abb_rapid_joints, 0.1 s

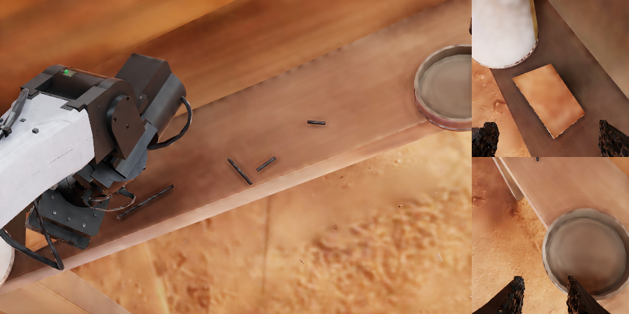R joints 24 104 59 -9 -23 -28, 369 -207 66, 33 57 -75, 86 -51 -1, 32. L joints -36 141 113 -71 -41 -103, 420 273 33, 29 61 -74, 89 -46 -2, 73. Camera 1 5 710, 51 8 -86, -22 -95 -22
T_ROB_R: MoveAbsJ [23.7,103.9,58.7,-9.4,-23.2,-28.4], vmax, fine, tool0;
T_ROB_R: g_MoveTo 31.8;
T_ROB_L: MoveAbsJ [-36.5,141.2,113.0,-71.4,-41.4,-102.6], vmax, fine, tool0;
T_ROB_L: g_MoveTo 73.1;

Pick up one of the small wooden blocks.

T_ROB_R: MoveAbsJ [25.4,108.4,60.7,-5.8,-22.5,-27.0], vmax, fine, tool0;
T_ROB_R: g_MoveTo 30.8;
T_ROB_L: MoveAbsJ [-34.8,146.7,117.8,-72.6,-42.8,-106.4], vmax, fine, tool0;
T_ROB_L: g_MoveTo 71.9;
